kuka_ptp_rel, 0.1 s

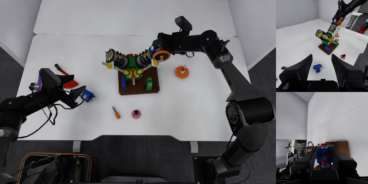R joints 12 111 -92 49 48 -7, 471 -89 232, 41 67 -62, 5 -70 -72, 41. L joints 21 66 -33 -74 53 105, 288 225 236, 65 -59 -49, -67 -74 0, 59. Camera -1 3 849, 39 -1 -92, 1 -100 2

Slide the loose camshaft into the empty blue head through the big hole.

R: PTP_REL {A1 0.14, A2 -0.05, A3 0.07, A4 -0.04, A5 -0.13, A6 0.11}
R: GRIP(42.2)
L: GRIP(60.0)
